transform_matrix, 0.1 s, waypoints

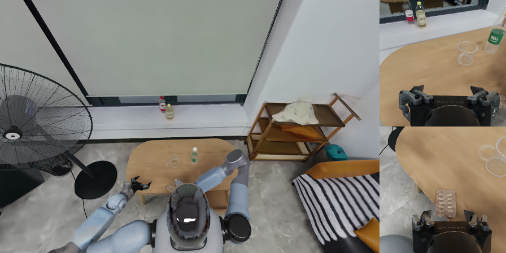R 325 93 60, 33 38 -86, 75 -66 0, 73. L 377 303 160, 70 -32 -64, -42 -91 0, 102. Camera -84 5 1325, 63 -3 -77, -4 -100 1
right matrix: 0.576 0.747 0.333 0.325 0.645 -0.665 0.376 0.093 0.502 -0.002 -0.865 0.060; gripper: 0.073
left matrix: 0.585 -0.417 0.696 0.377 -0.268 -0.909 -0.319 0.303 0.766 0.001 -0.643 0.160; gripper: 0.102

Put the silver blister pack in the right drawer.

right matrix: 0.574 0.747 0.336 0.328 0.646 -0.665 0.375 0.099 0.504 0.002 -0.864 0.061; gripper: 0.074
left matrix: 0.582 -0.421 0.695 0.377 -0.272 -0.907 -0.322 0.304 0.766 -0.002 -0.643 0.159; gripper: 0.103
